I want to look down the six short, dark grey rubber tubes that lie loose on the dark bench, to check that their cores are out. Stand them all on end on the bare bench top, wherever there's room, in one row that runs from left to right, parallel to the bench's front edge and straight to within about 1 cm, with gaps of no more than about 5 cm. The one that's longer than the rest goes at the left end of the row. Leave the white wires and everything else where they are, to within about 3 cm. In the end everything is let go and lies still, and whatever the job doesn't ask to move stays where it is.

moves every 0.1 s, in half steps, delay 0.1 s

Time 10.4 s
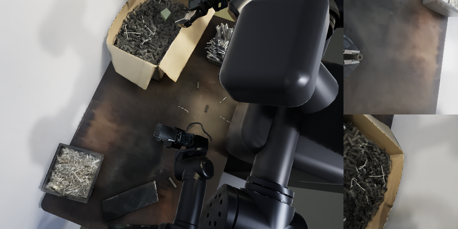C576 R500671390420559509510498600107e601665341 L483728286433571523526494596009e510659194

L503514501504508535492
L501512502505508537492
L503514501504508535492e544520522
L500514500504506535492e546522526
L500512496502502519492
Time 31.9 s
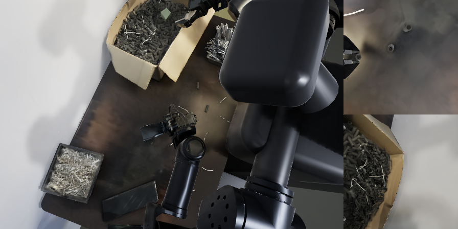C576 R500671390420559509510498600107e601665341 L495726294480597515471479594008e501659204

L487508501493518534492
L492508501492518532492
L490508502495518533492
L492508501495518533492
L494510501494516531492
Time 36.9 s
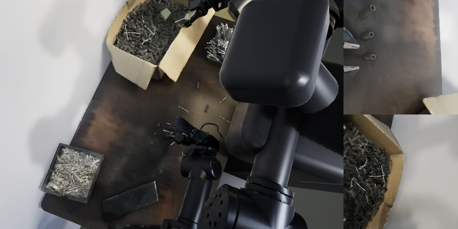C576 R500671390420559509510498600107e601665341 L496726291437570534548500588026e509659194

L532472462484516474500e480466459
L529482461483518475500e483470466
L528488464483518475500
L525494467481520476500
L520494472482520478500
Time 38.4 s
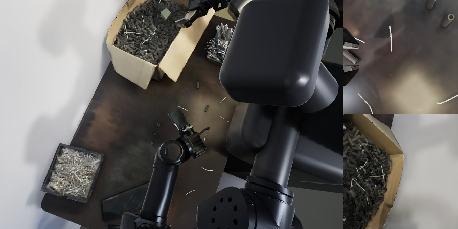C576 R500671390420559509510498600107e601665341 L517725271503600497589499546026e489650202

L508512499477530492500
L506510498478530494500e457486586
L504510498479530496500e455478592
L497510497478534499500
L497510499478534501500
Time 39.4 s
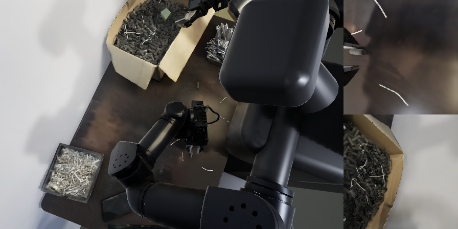C576 R500671390420559509510498600107e601665341 L522729269498591459600499494026e479645242

L495502498
hold
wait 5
L498506494500504500500
L496512491500506500500
L499510492
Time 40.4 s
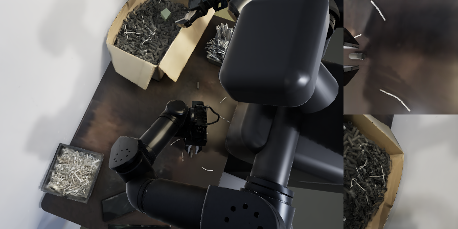C576 R500671390420559509510498600107e601665341 L520730268495591458600501490026e479644245

L501510493499504498500e491482519
L501512493e490480522
L491508495501506502500
L495510493
L499512494
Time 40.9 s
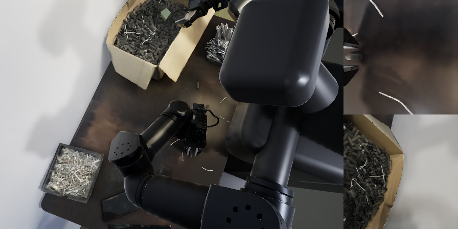C576 R500671390420559509510498600107e601665341 L520733267494591458599500487026e479642247

L501508493
L502504495500500500473
L502504495500500500473
L503504497500502500483
L501502497499500498492
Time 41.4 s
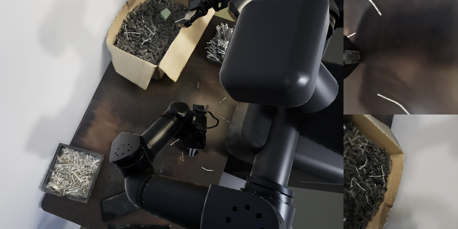C576 R500671390420559509510498600107e601665341 L520734266494591459599501487008e479643247

L501500497499500498492
L501500497500500500492
hold
hold
hold
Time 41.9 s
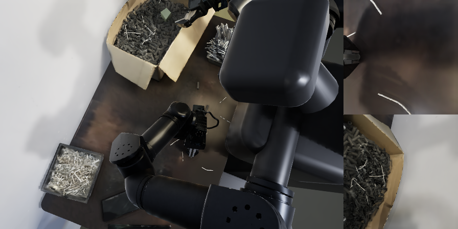C576 R500671390420559509510498600107e601665341 L520734266494591458599500487008e479643247

hold
L493492505511492506492
L486482508523484514492
L479472516529480516492
L475466524530480513492
L467466540530480513492e469464468
L461466552529480516492e469460485
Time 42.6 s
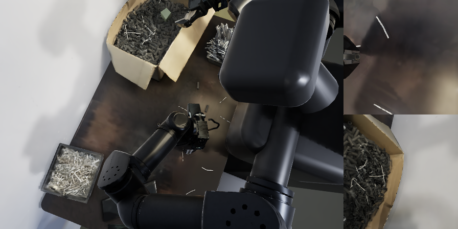C576 R500671390420559509510498600107e601665341 L516730269488596475599512500008e474641234

L468476536516490513492
L472484536516488511492
L465486555523482514492
L475490539517488510492e489482500
L480494535517488508492e492486501
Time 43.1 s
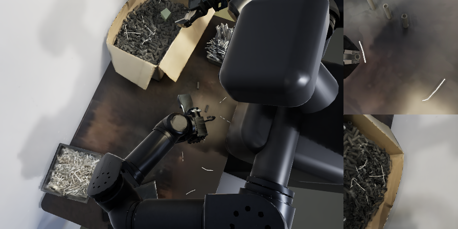C576 R500671390420559509510498600107e601665341 L507725281479597493595522520008e471636230

L472496547523486514492
L470498552529480516492
L478502544528480514492
L482504538528480514492
L483506536528480514492
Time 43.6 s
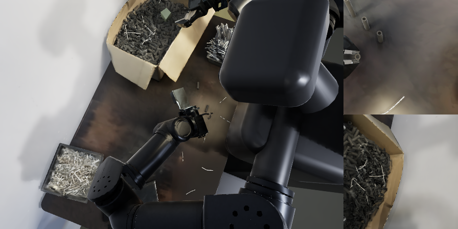C576 R500671390420559509510498600107e601665341 L500724293466593511588528539008e471637228

L487508530528480514492e517522488
L487510525526480515492e520526491
L489512520526480515492
L491514519526480515492
L492516512525480513492
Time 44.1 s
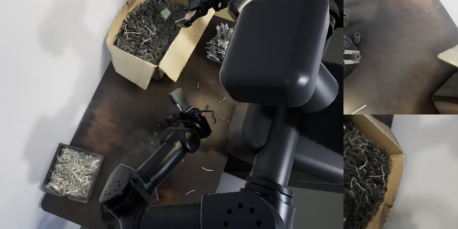C576 R500671390420559509510498600107e601665341 L495725302449582527574526561008e477644225

L494516511525480513492
L496516511526480515492
L498516510526480515492
L501516506525480513492e562548482
L500514504525482513492e566548480
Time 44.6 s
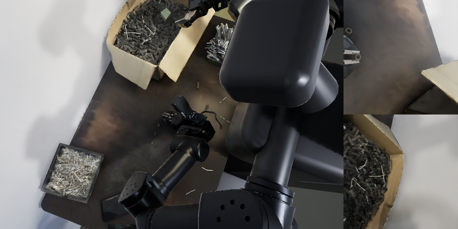C576 R500671390420559509510498600107e601665341 L492727306433565535559518579008e486654222

L501514497516486506492
L499514498517486508492
L495506509525482513492
L499514503525480513492e580540498
L498512501526478515492e591540500
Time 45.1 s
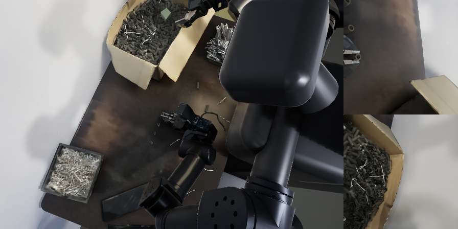C576 R500671390420559509510498600107e601665341 L490729306422551537547508588008e498661221

L501514493513484505492
L506510498504494498492
hold
hold
L500500504
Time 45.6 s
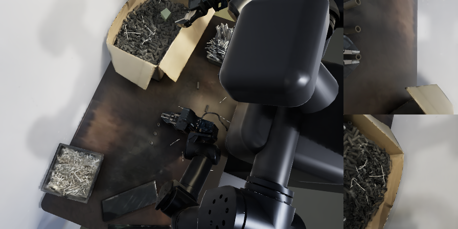C576 R500671390420559509510498600107e601665341 L490731306416542534538500593008e509667221

L500498504
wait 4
L500502500
L500504500
L500506500
L500506500e526508484
L500506500e531508482
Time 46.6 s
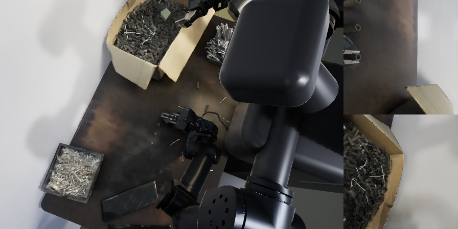C576 R500671390420559509510498600107e601665341 L490731307416542535538499592008e510667221

L500510491
L499508494
L500508496
L500500500
L500500500500500500492
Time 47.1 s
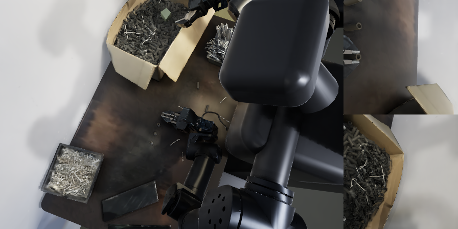C576 R500671390420559509510498600107e601665341 L490732307416542535538499593008e514668219

hold
hold
L500500500500500500519
L500500500500500500519
L500500500500500500516
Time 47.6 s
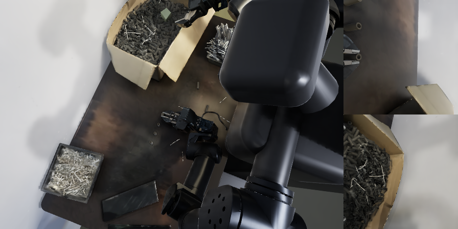C576 R500671390420559509510498600107e601665341 L490732307416542535537499593016e514668219

L500500500500500500505e510502493
Le510502493
L500502496
hold
hold
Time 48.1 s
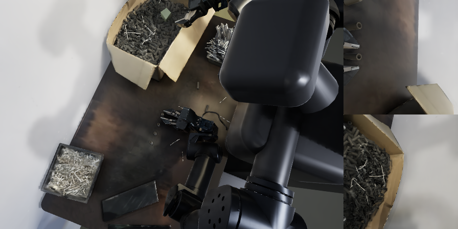C576 R500671390420559509510498600107e601665341 L490732307416542535537499593026e515668219

hold
hold
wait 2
Re518490521
Re538478542
R507500506e547470554
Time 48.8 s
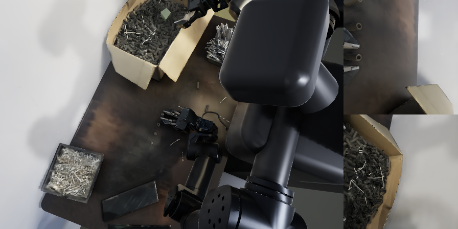C576 R499671389419558508509499600107e602665342 L490732307416542534537499593026e515668218

R507502506e547466554
R507500510e547460558
R511502515505504496500e549452564
R510500518505504496500e550446565
R507500512
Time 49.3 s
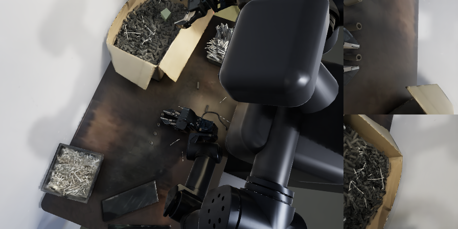C576 R499671389419558508508499600107e612658353 L490732307416542535537499593026e515668218

R502498506
Re524472531
Re523474527
hold
R498498496
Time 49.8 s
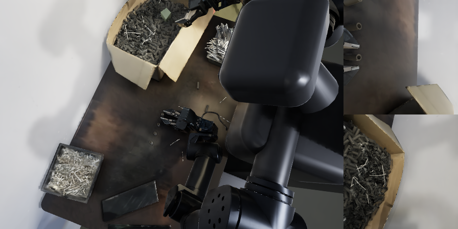C576 R500671390420559509510497600107e615654358 L490732307416542535537499593026e515668218

R498498496
hold
hold
hold
hold
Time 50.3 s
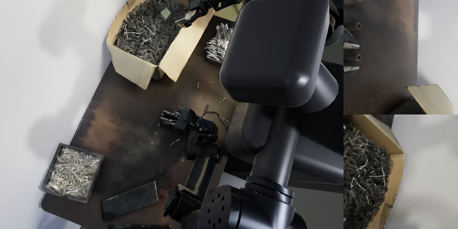C576 R500671390420559509510498600107e615653358 L490732307416542535537499593026e515668218

hold
R506512493491510493460 L509492496
R511524486483522486460 L517482493
R511528476479526487460 L520476487
R510532467480526489460 L521474482499502498500e516498461
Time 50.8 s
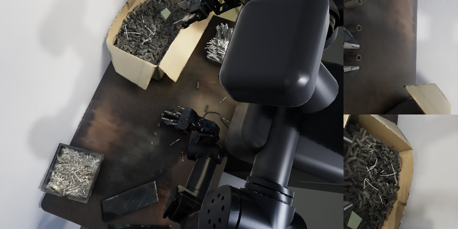C576 R503676388427567512520504598073e610657355 L492729306416542534537499593026e515668216

R515544459480522489461e465530445 L513474470e518494446
R515548454482518493472e496512456 L506476458
R526554469484518489487 L502478460499500498500
R528558464484518487500 L496478450
R526558458484518487500 L490478437499502498500e513476425
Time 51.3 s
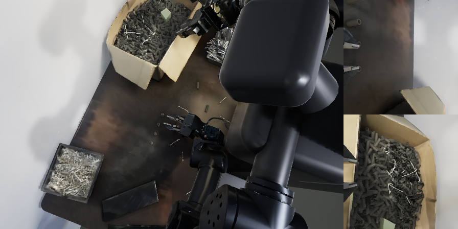C576 R508688380436576515539515591028e604664343 L494723298417543535539499592026e516665205

R528558453482516488500 L486478432e519472418
R528558453483516490500 L485484426
R526556454482516488500 L484484428499500498500
R526556454484516487500 L481484430
R522552456482520488500e522488475 L479486433497502499500e503458437
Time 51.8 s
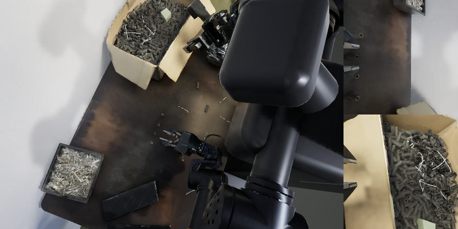C576 R515701372446583514553521582028e604664330 L491718283417543536540499592026e516659189

R527554451479520487500 L481488432e506454439
R526548465484514487500 L483490442
R521542463483518486500e515492495 L483490446498500496500
R522546460479522483500e517492499 L480488443
R526550458477522482500 L476488440
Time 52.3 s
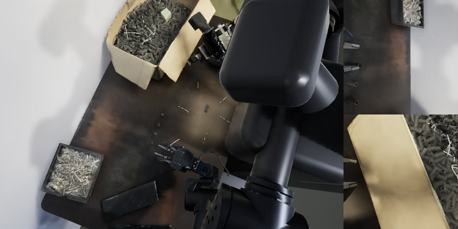C576 R520713362459591509571525566028e609662326 L486715266419545537541499591026e515648176

R523544462477524482500 L481490445497502499500
R515536463478526484500e504498498 L484490453
R513532466478526484500e504498505 L484490457499502498500
R515528469477524482500 L487492464
R512526473477524482500 L487492464498500496500
